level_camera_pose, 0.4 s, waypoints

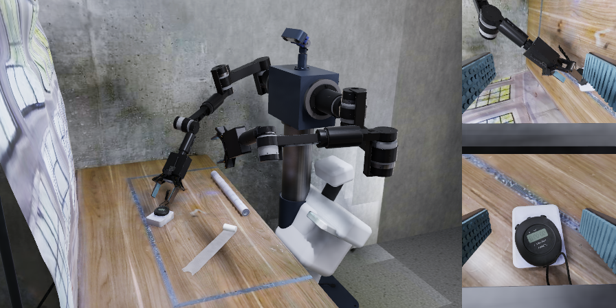R -288 785 1605, -37 72 -59, -85 0 53, 83. L -54 539 1514, -46 45 76, 24 89 -38, 82. Camera 880, 0 34 94, 100 0 0
R428696651463572441415500553083 L487635629454545576524589462082

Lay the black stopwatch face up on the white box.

R428694651462572441415500553084 L487635629454546576525589462084
